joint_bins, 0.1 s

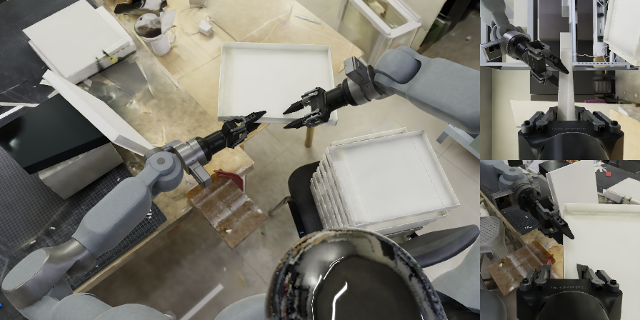R joints -134 -52 75 80 81 0 -51, 554 -76 260, 7 76 -64, 100 -9 0, 42. L joints 32 -41 26 -95 36 -20 -7, 570 -14 256, 48 -87 0, 0 0 -100, 28. Camera -25 89 1115, 48 -3 -88, -7 -100 0

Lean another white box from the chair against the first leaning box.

132 128 128 129 129 124 125 107 128 128 128 128 128 128 128 0
